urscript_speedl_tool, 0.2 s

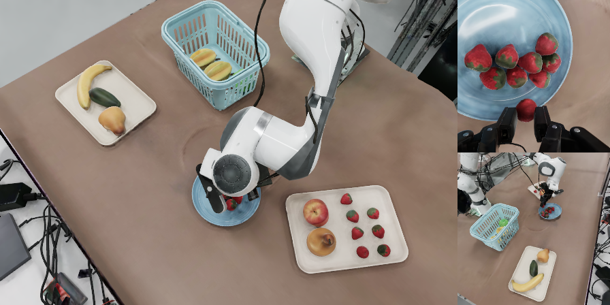R 48 892 383, 11 92 38, -41 -31 86, 21. Camera 966, 0 89 45, 100 0 0

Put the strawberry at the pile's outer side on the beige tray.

speedl(in_tool([-0.131, -0.074, -0.018, 0.12, 0.17, -0.47]), a=5)
rq_move(255)
